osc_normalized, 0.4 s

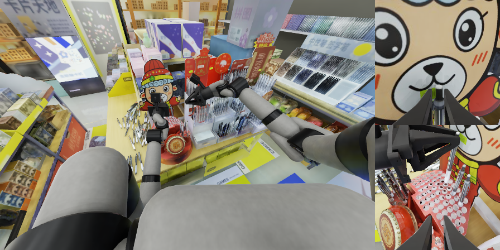R 579 46 332, 12 84 -53, 99 -15 -1, 10. L 624 191 306, 100 1 6, 1 -100 -1, 11. Base. Camera 64 63 676, 71 -3 -71, -2 -100 2

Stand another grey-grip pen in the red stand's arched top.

[0.000, 0.000, 0.000, 0.000, 0.000, 0.000, 0.75, -0.004, -0.001, -0.061, -0.003, 0.000, 0.002, 1.00, 0.000, 0.000, 0.000]
